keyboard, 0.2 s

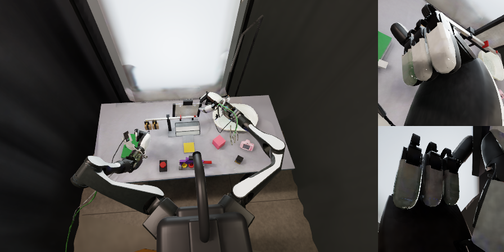R 74 988 702, -96 25 -11, 11 -2 -99, 9, tips 33 85 70, 37 53 75, 25 72 2, 41 69 -11, 56 66 -23. L -325 1012 515, -64 63 44, 69 24 68, 44, tips 28 -108 75, 31 -42 82, 11 -76 7, 25 -76 -5, 40 -76 -18. Camera 1219, 1 87 50, 100 -1 0

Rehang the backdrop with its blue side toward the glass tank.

R> a1 r39 s12 i5 q3 j4 x9 L> d44 r4 w2 k4 e6 l2 z6
